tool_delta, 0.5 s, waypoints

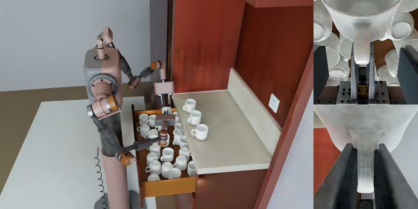R 70 1216 1677, 9 14 99, -99 12 7, 9. L 68 1160 1724, 10 93 -35, 99 -13 -7, 44. Camera 1440, 0 56 83, 100 0 0

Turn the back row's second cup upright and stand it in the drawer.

R462499516500496501491 L500499500500500500499
